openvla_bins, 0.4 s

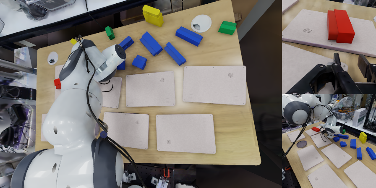R -342 -114 806, -75 19 63, -19 -98 7, 37. Camera 700, -28 -10 -95

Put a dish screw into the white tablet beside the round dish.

129 159 103 179 151 71 108
